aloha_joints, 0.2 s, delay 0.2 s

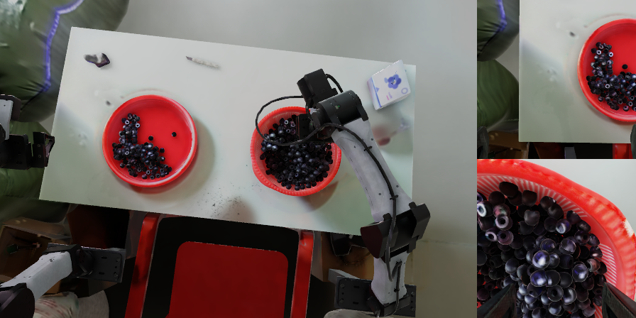R joints 30 129 125 -84 3 22, 390 -175 127, 6 -2 -100, 13 -99 3, 61. L joints 13 76 98 -84 5 11, 267 438 307, 47 2 -88, 3 -100 -1, 98. Camera 143 -10 1060, 17 2 -98, 11 -99 0
[0.234, 1.323, 1.704, -1.475, 0.090, 0.184, 1.00, 0.521, 2.249, 2.186, -1.462, 0.045, 0.383, 0.62]

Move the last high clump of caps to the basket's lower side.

[0.234, 1.323, 1.704, -1.475, 0.090, 0.184, 1.00, 0.514, 2.238, 2.185, -1.457, 0.028, 0.371, 0.61]
